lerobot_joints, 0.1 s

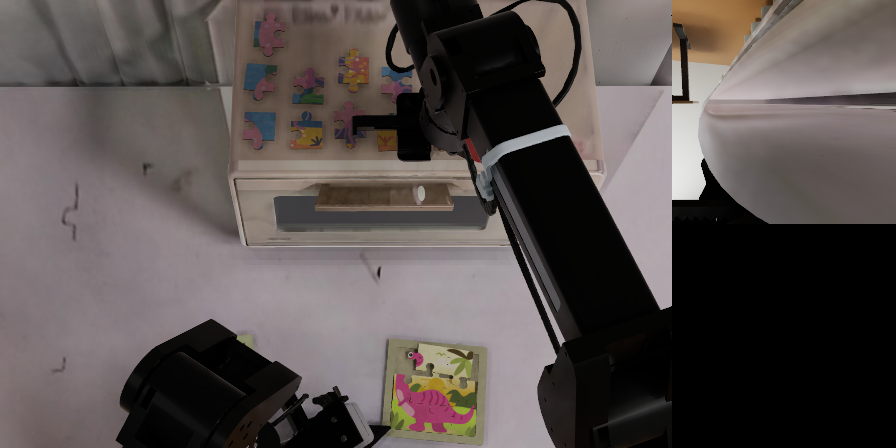R joints 16 129 126 -71 4 18, 483 -113 220, 26 -1 -97, 3 100 0, 19. L joints -39 149 31 94 25 14, 262 -49 12, 40 -84 -37, 90 43 1, 0. Camera 7 3 1112, 41 -1 -91, -3 -100 0
{"right_j1.pos": 16.1, "right_j2.pos": 129.2, "right_j3.pos": 126.3, "right_j4.pos": -71.2, "right_j5.pos": 4.4, "right_j6.pos": 17.7, "right_grip.pos": 22, "left_j1.pos": -38.9, "left_j2.pos": 149.4, "left_j3.pos": 31.1, "left_j4.pos": 94.4, "left_j5.pos": 25.3, "left_j6.pos": 14.1, "left_grip.pos": 0}

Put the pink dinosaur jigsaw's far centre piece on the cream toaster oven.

{"right_j1.pos": 16.1, "right_j2.pos": 130.2, "right_j3.pos": 129.6, "right_j4.pos": -73.6, "right_j5.pos": 4.4, "right_j6.pos": 17.8, "right_grip.pos": 24, "left_j1.pos": -38.8, "left_j2.pos": 149.7, "left_j3.pos": 31.0, "left_j4.pos": 93.4, "left_j5.pos": 24.8, "left_j6.pos": 14.1, "left_grip.pos": 0}
